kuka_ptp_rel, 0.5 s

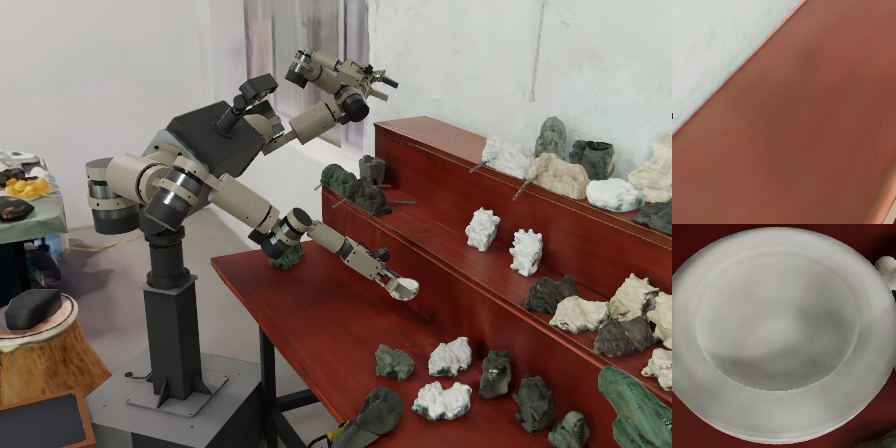R joints 42 63 136 67 41 1 -110, 681 -278 156, 66 44 -61, 55 -84 0, 71. L joints -72 58 -37 -115 -67 116 -47, 450 418 490, 93 2 -37, -12 -93 -34, 76. Camera 1038 -1740 861, -32 88 -34, 94 34 0

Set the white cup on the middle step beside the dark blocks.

R: PTP_REL {A1 3.91, A2 11.04, A3 -1.50, A4 -5.68, A5 -7.24, A6 6.54, A7 12.37}
R: GRIP(29.7)
